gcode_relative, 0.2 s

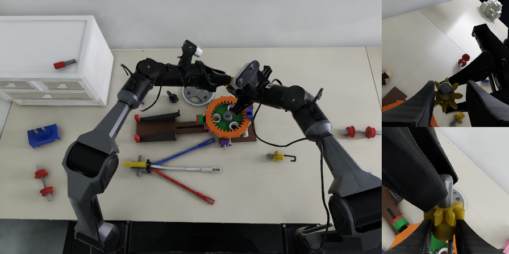R 407 -80 260, 53 59 -61, 78 -62 8, 21. L 418 -49 292, 20 -90 -38, -74 -39 55, 28. Camera -11 4 989, 37 5 -93, 2 -100 -4

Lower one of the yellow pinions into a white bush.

T1 G91 G1 X0.0 Y0.0 Z0.0 A0.0 B0.0 C0.0 S0.0
T2 G91 G1 X0.0 Y-0.6 Z-0.3 A0.0 B0.0 C0.0 S27.7
